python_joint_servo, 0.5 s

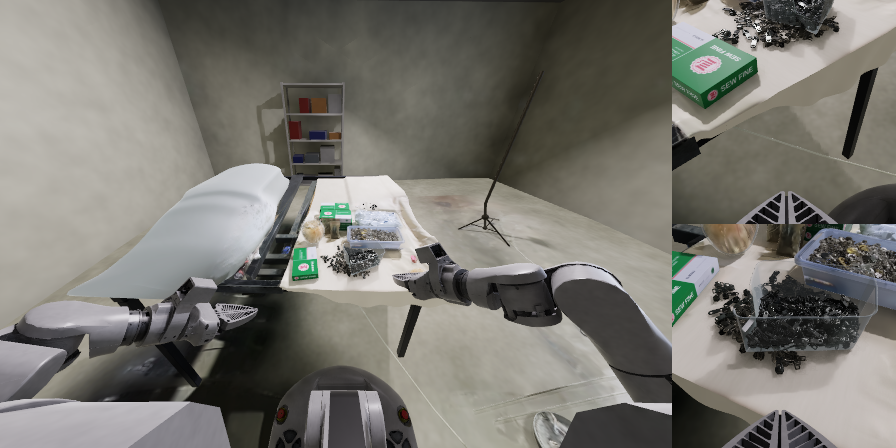R joints -86 -38 16 -149 71 -76 -22, 329 -169 159, 70 32 -64, 42 -91 0, 0. L joints 115 32 -41 -142 -17 46 -56, 225 270 123, 56 -50 -65, -67 -74 -1, 0. Base. Camera -118 25 621, 87 0 -50, 0 -100 0
right.servo_j([-1.498, -0.662, 0.275, -2.607, 1.233, -1.324, -0.382])
right.gripper.move(0.000)
left.servo_j([2.014, 0.560, -0.711, -2.487, -0.289, 0.800, -0.978])
left.gripper.move(0.000)
base.move(0.000, 0.000, 0.000)

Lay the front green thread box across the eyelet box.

base.move(0.025, -0.002, 0.003)
